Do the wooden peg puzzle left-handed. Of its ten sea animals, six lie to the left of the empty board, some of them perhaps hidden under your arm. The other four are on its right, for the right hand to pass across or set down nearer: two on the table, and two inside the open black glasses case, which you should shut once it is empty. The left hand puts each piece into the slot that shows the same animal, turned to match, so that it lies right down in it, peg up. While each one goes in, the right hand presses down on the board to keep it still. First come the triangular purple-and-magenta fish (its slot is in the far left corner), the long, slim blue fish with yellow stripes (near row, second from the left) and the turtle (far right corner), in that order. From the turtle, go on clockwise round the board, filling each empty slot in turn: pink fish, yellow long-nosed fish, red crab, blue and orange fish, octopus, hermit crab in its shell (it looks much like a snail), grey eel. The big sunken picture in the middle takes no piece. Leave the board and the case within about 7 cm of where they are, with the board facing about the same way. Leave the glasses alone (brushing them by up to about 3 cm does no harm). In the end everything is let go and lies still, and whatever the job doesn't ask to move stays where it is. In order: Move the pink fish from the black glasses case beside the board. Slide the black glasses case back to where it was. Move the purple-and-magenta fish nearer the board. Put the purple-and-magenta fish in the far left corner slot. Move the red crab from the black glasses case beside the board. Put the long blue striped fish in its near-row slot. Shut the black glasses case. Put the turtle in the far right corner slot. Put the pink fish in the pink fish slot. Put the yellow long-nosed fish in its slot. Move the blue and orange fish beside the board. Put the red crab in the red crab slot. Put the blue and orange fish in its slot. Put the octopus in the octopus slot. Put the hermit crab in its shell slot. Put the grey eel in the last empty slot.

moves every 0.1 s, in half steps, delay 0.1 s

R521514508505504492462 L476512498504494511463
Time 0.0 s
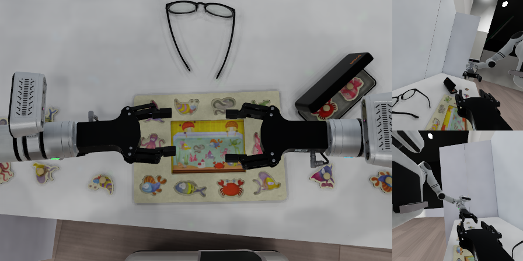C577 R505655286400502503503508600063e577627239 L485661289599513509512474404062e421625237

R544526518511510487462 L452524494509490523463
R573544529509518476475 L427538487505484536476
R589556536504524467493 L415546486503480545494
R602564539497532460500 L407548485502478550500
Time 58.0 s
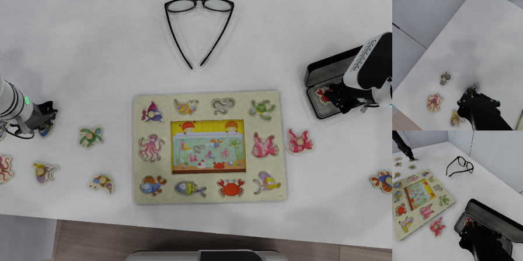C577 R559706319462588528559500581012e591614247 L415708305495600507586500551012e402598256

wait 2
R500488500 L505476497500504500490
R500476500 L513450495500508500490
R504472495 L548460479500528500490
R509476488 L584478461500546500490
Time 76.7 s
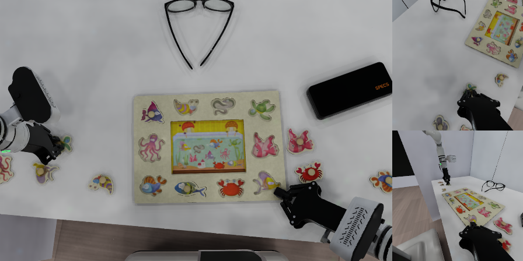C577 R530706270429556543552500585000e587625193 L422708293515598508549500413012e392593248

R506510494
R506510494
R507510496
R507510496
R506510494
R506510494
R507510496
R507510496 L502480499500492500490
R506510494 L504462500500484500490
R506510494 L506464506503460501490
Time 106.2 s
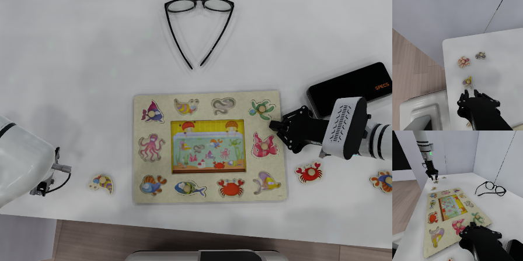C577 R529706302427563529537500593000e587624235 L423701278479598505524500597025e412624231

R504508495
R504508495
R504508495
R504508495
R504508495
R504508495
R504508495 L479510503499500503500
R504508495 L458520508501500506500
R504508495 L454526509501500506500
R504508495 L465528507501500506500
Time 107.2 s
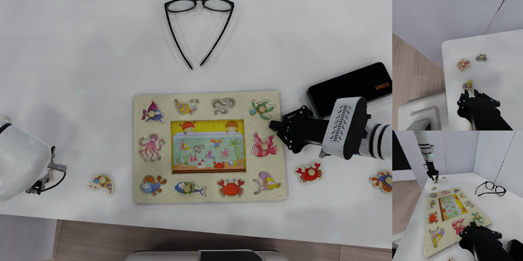C577 R529706302427563529537500593000e587624235 L417704280477597506524500597025e411623230

R504508495 L477524504
R504508495 L487520501e487490505
R504508495 L494512501500500500476e485490506
R504508495 L493500504500500500476
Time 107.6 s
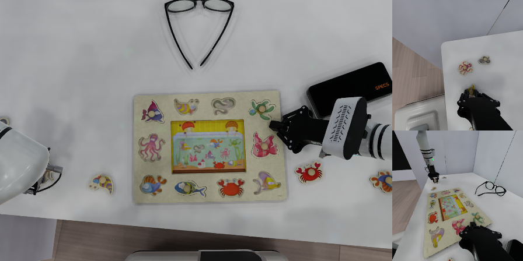C577 R529706302427563529537500593000e587624235 L414708280475597506524500597014e409623230

R504508495 L498498504500500500488
R504508495 L499500503500500500489
R504508495 L499500503500500500489
R504508495 L499500503500500500489
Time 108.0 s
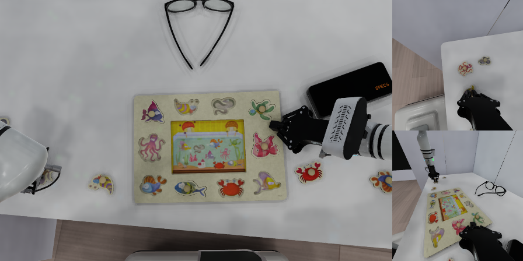C577 R529706302427563529537500593000e587624235 L414708280475597505524501597012e409622230

R504508495
R504508495
R504508495
R504508495
R504508495
R504508495
R504508495
R504508495
R504508495 L507474500500508500490
R504508495 L516448500500514500490
R504508495 L557458498501538502490
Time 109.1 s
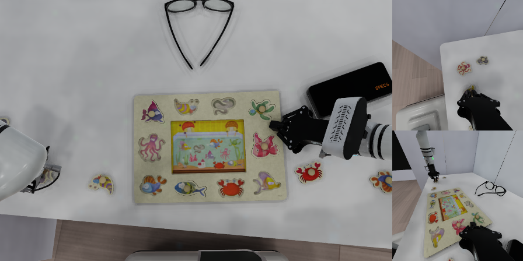C577 R529706302427563529537500593000e587624235 L416703280476597507529500596012e409622231

R504508495 L597480495501560502490
R504508495 L625494491499574498490
R504508495 L624498494502578499490
R504508495 L621498496502578499490
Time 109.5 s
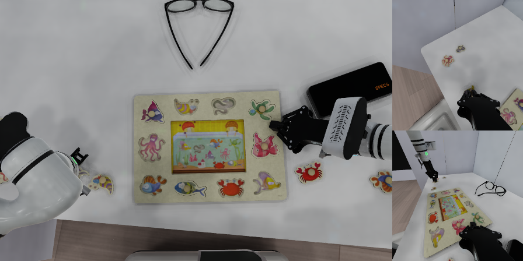C577 R529706302427563529537500593000e587624235 L438700279482597518572501569012e411622235

R504508495 L617498498502578499490
R504508495 L613498498502578499490
R504508495 L614498495502580499490
R504508495 L613498493502580499490
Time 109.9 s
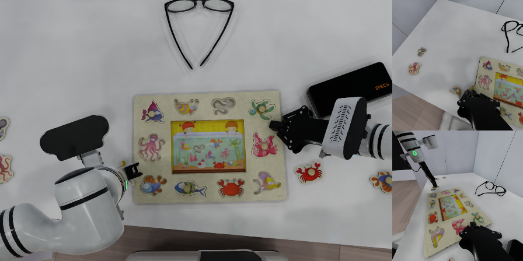C577 R529706302427563529537500593000e587624235 L462700278495597526599501516012e417621242

R504508495 L610498493502578499490
R504508495 L610498493502578499490
R504508495 L613498493501578497490
R504508495 L614498492501578497490
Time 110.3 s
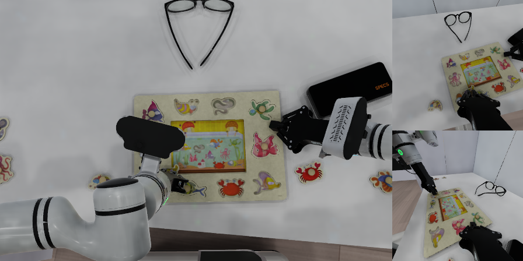C577 R529706302427563529537500593000e587624235 L485700277511596524591500458012e425618252

R504508495 L614500492501578497490
R504508495 L622500490501578497490
R504508495 L627498490502576499490
R504508495 L621500488499566498490
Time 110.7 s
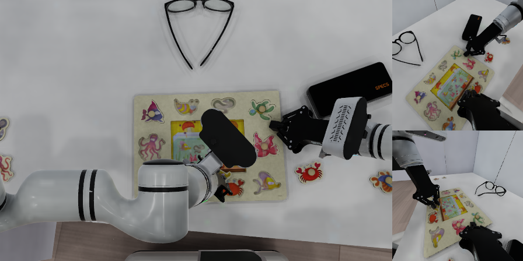C577 R529706302427563529537500593000e587624235 L509700275524596514552500414012e438612261

R504508495 L612502489499558498490
R504508495 L578514491499536498490
R504508495 L554522489499518498490
R504508495 L522516494500506500490
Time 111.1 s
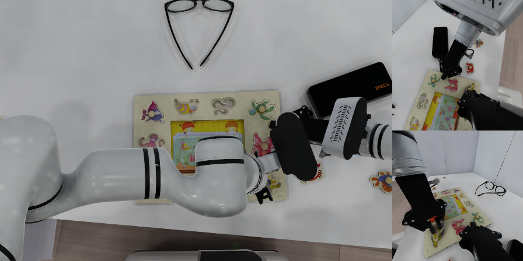C577 R529706302427563529537500593000e587624235 L525702274528596507526500403012e451608264

R504508495 L510502494e509492504
R504508495 Le501490506
R504508495
R504508495
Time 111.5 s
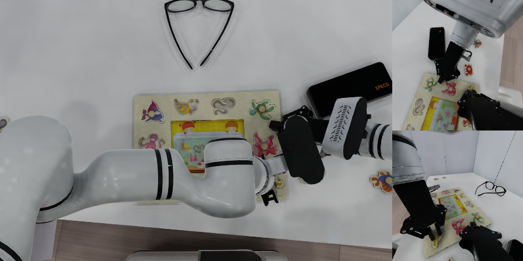C577 R529706302427563529537500593000e587624235 L528703274528596507524500403012e453608264

R504508495
R504508495
R504508495
R504508495
R504508495
R504508495 L499504498497500490490
R504508495 L498506497493500481490
R504508495 L493508500494498485490
R504508495 L496506500496498489490
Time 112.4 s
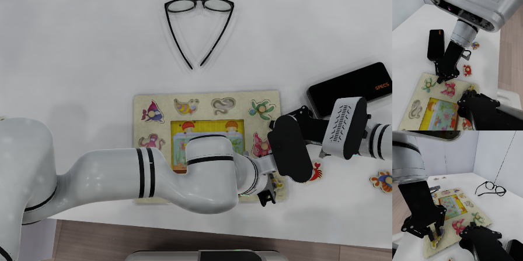C577 R529706302427563529537500593000e587624235 L527704273535593504524495403012e449609264

R504508495 L501504497497500495490e491492508
R504508495 L497506499e502486511
R504508495 L498502504
R504508495 L491500505
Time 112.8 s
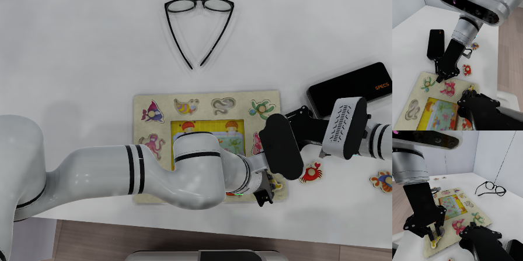C577 R529706302427563529537500593000e587624235 L527705273539592502524492403012e446609265

R504508495 L493502504500500500514
R504508495
R504508495 Le507490508
R504508495 L500502500501500502493e507490508
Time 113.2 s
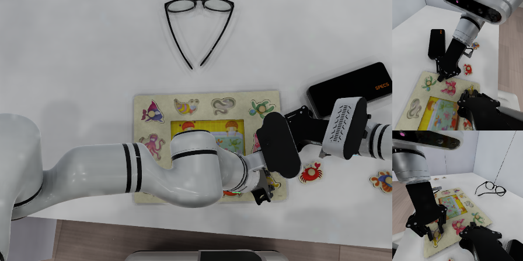C577 R529706302427563529537500593000e587624235 L526705273539592502523492403024e446608265

R504508495 L501498506503500501491
R504508495 L501500502500500500494
R504508495
R504508495
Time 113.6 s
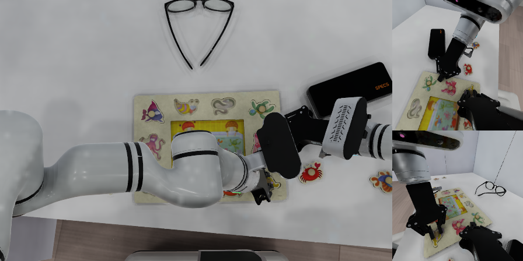C577 R529706302427563529537500593000e587624235 L526705273538592502523493403016e446607266

R504508495
R504508495
R504508495
R504508495 L502502499503500512500
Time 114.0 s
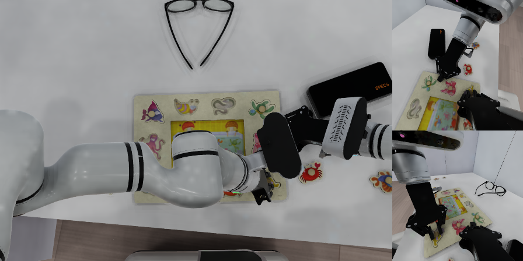C577 R529706302427563529537500593000e587624235 L527705273538592502523493403016e448607266

R504508495 L503502501505500525500
R504508495 L507500496507502516500
R504508495 L508500493505502504500
R504508495 L499502494
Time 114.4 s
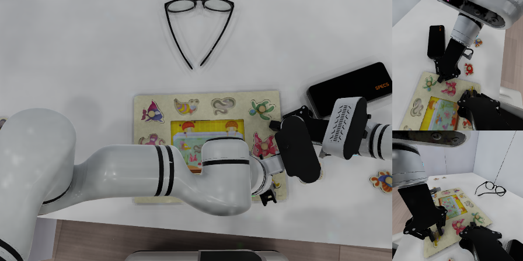C577 R529706302427563529537500593000e587624235 L527706273528596506524499403016e455605266

R504508495 L495500496e503484510
R504508495 L494500501e504482511
R504508495 L496498509
R504508495 L502498508
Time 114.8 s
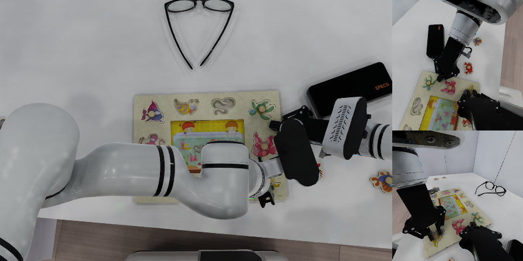C577 R529706302427563529537500593000e587624235 L527706273528596506524499403016e455603267

R504508495 L505500504
R504508495 L506500499
R504508495 L502498496
R504508495
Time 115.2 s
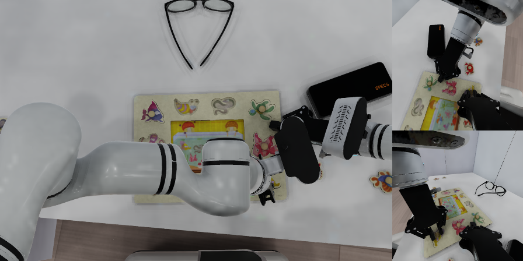C577 R529706302427563529537500593000e587624235 L527706274528596506524499403016e456603267

R504508495
R504508495
R504508495
R504508495
R504508495
R504508495
R504508495
R509482492499500494525 L505482501503502489509
R515456491497500490525 L513462502506504478509
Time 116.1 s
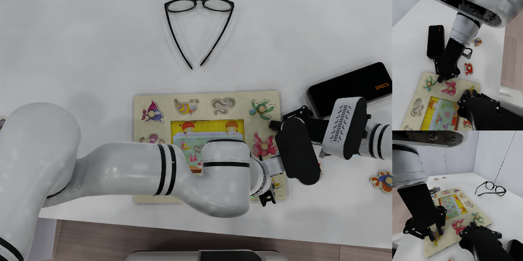C577 R528705302428564528537501593006e590622233 L528704273531595506523499403019e453603267

R565462484496500486518 L536470513509504469506
R608484475495502480500 L560486522510506462500
R632498468491504477500 L558496515505506469500
R631500466491504477500 L544500511504502479500
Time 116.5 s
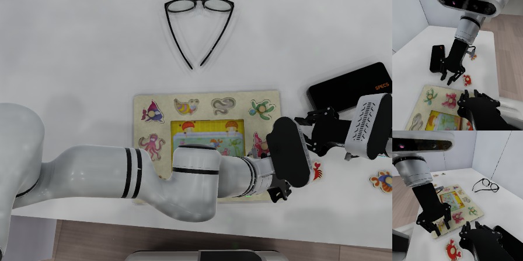C577 R542699298435571527538500592024e599617228 L536700276551586510519500402025e446605267

R629502455491506477500 L526500501501502490500
R623502441491504477500 L507502496
R619504427488504477500 Le498506497
R613504421489504478500
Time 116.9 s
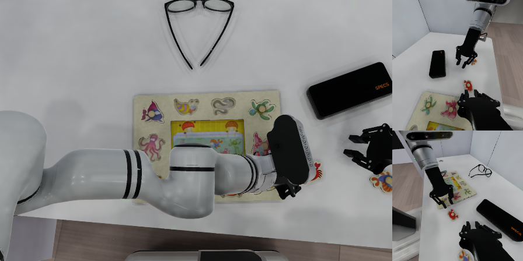C577 R571700287450584523542500591024e609608219 L540699277556582510518500402025e446608266

R601504423491504482500
R592502431491504485500
R566500451494502490500
R547498465496500493500e502494476
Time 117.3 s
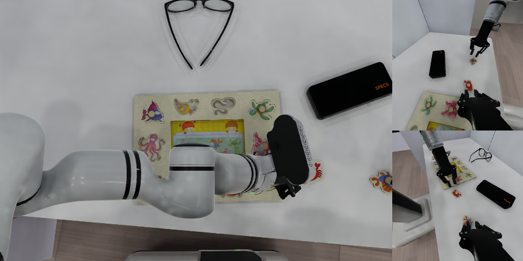C577 R589700273460590520544500590024e613602211 L540700277556582510519499402025e446608265

R521498481e498502485
R506502490
hold
hold
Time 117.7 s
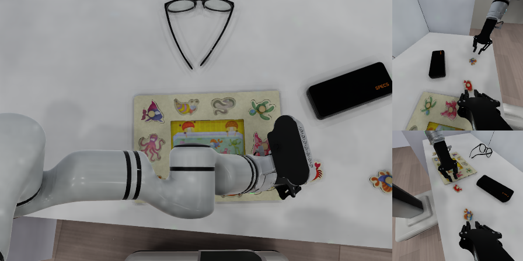C577 R592700271461590519544500590024e613602210 L540700277556582510518500402025e447608265

hold
R481510507498500497500 L520512502
R463522515497500495500 L538522505
R457526521500498496500 L544524499
R468528517 L537524499499502498500
R478522511 L525520499
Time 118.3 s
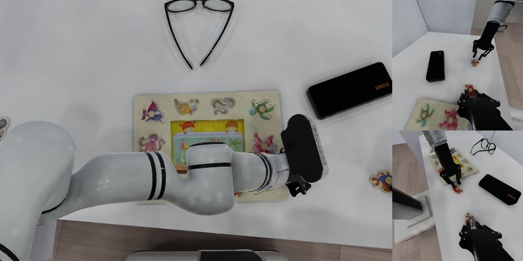C577 R585706274465592517544500590024e612604212 L547705279556582510518500402025e454609263

R486518508 L518516499
R494510506499500498476 L510508497500502500476
R497502502499500498476 L502502496500500500476
R498500501500498500488 L502500499500500500488
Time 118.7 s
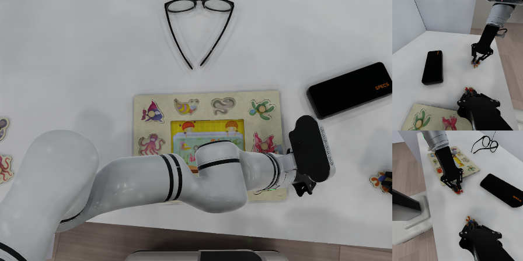C577 R583708275465592517544500590012e611606214 L549707279556582510518500402012e458610261

R500500500500498500488 L501500497500502500489
R500500500500500500488 L499500498500500500489
L500500500500500500489
hold
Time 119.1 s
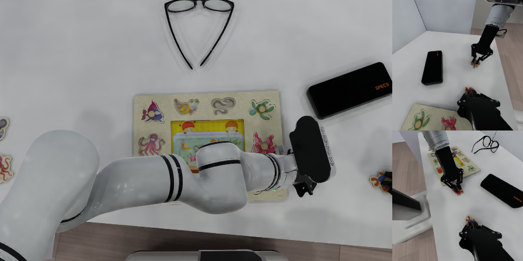C577 R583708275465592517544500590013e611606214 L550707278557582510517500402012e458610261

hold
hold
hold
R497480499500492500490 L493476500
R495460499500484500490 L487450498500504500490
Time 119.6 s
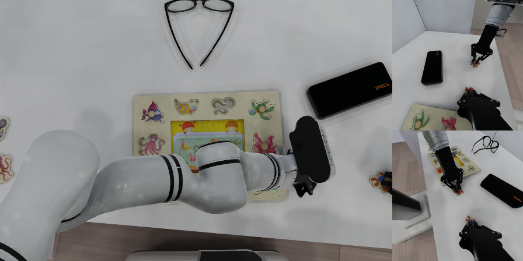C577 R583707274465592516542500591013e611605215 L549705277557582509518498402012e455608263

R488460503500458500490 L444460496502514499490
R480470502502436499490 L404478492502520499490
R468482505500428500490 L373500490500520500490
R463490501500422500490 L373498487499522498490e378490498
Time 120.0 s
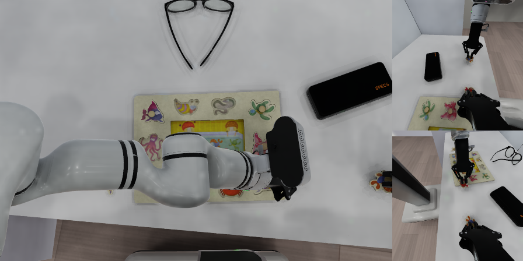C577 R580701274462592501501500600013e611602225 L534699274559581501502500400012e440604267

R456492505501420502490 L383506488497518499490e390504479
R458496504500422500490 L397510487495510499490
R459498506500422500490 L428518489496506500490
R461496505500420500490 L454526493
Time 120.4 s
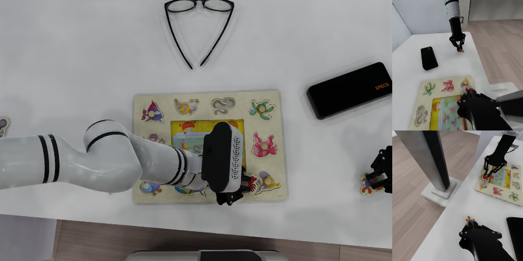C577 R572700273468592479445499583013e604603241 L513701272558581494489500401012e423604265

R461496505500420500490 L480516493e481526472
R463498504500422500490 L492506498e487522478
R463498504500422500490
R464498503500420500490
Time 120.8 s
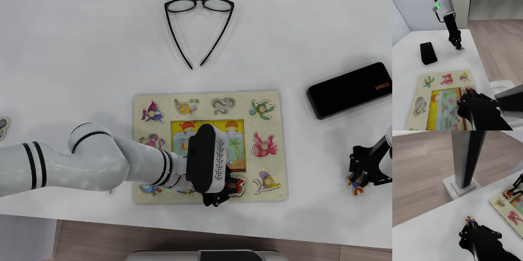C577 R565700274485592465407499538013e592603255 L510703271558581493490499401012e419607261

R463498504500420500490
R464498503500420500490
R463498501500420500490
R462498502502420499490 Le497510490
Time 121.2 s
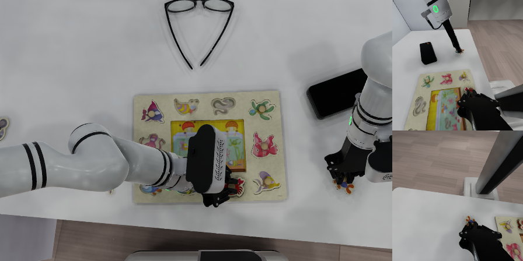C577 R560700274504592462401499486013e581603263 L510703271558581493490499401012e419607261

R460498503502420499490 Le496512489
R463498504500420500490
R463502504500420500490e446512507
R460506503502420499490e448514503
